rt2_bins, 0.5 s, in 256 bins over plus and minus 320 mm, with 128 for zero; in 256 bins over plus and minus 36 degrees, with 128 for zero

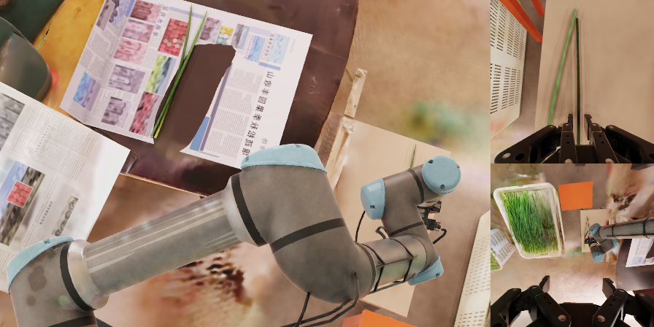R 380 -329 598, 47 4 -88, -2 100 3, 88. L 631 -146 -105, 0 0 -100, -23 97 0, 21. Camera 163 53 1363, 25 13 -96, 46 -89 0

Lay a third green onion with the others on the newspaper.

0 128 128 128 128 128 128 0 128 128 128 128 128 129 239
